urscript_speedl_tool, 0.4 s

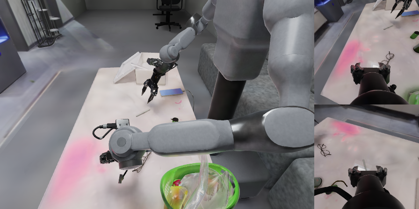R -71 612 861, -45 87 -19, -44 -2 90, 88. L -158 604 430, -29 84 46, 94 16 29, 88. Camera 713, 0 61 80, 100 0 0

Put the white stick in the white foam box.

speedl(in_tool([-0.001, -0.026, 0.034, 0.10, -0.37, -0.21]), a=5) # right
rq_move(0) # right
speedl(in_tool([0.012, 0.097, 0.028, -0.38, -0.17, 0.53]), a=5) # left
rq_move(0) # left
